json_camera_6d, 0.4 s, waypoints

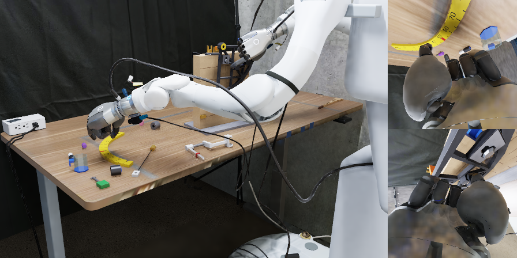R 163 -239 1493, -56 26 79, 80 -8 59, 20, tips -77 -149 222, -76 -177 223, -38 -138 130, -17 -140 127, 0 -149 119. L -294 27 1287, -9 78 61, -97 8 -24, 45, tips -59 143 220, -60 199 221, -22 149 125, -2 151 121, 15 158 110. Camera 496, 0 -95 -32
{"right": {"position": [0.163, -0.239, 1.493], "rotation": [-0.217, -0.963, 0.158, 0.800, -0.083, 0.595], "gripper": 0.020, "thumb": [-0.077, -0.149, 0.222], "index": [-0.076, -0.177, 0.223], "middle": [-0.038, -0.138, 0.130], "ring": [-0.017, -0.140, 0.127], "little": [0.000, -0.149, 0.119]}, "left": {"position": [-0.294, 0.027, 1.287], "rotation": [0.243, 0.614, -0.751, -0.966, 0.084, -0.244], "gripper": 0.045, "thumb": [-0.059, 0.143, 0.220], "index": [-0.060, 0.199, 0.221], "middle": [-0.022, 0.149, 0.125], "ring": [-0.002, 0.151, 0.121], "little": [0.015, 0.158, 0.110]}}

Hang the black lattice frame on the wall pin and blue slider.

{"right": {"position": [0.163, -0.235, 1.493], "rotation": [-0.220, -0.963, 0.155, 0.806, -0.089, 0.585], "gripper": 0.000, "thumb": [-0.078, -0.148, 0.222], "index": [-0.076, -0.177, 0.223], "middle": [-0.038, -0.138, 0.130], "ring": [-0.017, -0.140, 0.127], "little": [0.000, -0.149, 0.119]}, "left": {"position": [-0.295, 0.027, 1.287], "rotation": [0.234, 0.617, -0.751, -0.967, 0.071, -0.243], "gripper": 0.047, "thumb": [-0.059, 0.145, 0.220], "index": [-0.059, 0.198, 0.221], "middle": [-0.022, 0.149, 0.125], "ring": [-0.002, 0.151, 0.121], "little": [0.015, 0.158, 0.110]}}
